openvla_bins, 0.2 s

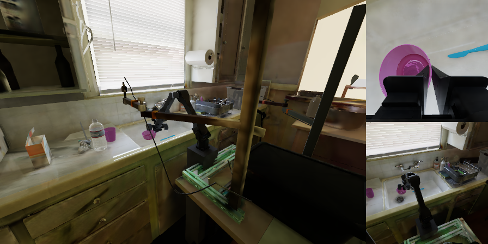R -244 87 1243, -40 64 65, 86 1 51, 2. Camera 643, 1 -94 -35

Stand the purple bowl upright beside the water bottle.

113 107 65 122 85 113 0
